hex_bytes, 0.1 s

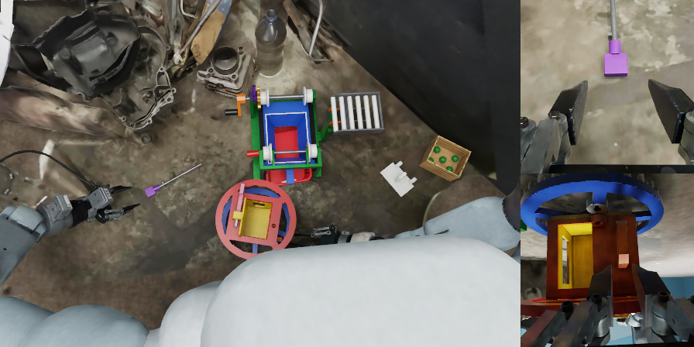R 85 1085 67, -86 49 13, -15 0 -99, 19. L -354 1145 188, 63 70 35, 49 0 -87, 52. Camera 1194, 0 98 22, 100 0 0

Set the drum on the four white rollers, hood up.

7FB80A813800800800D237FC8078017F77FA8067C0
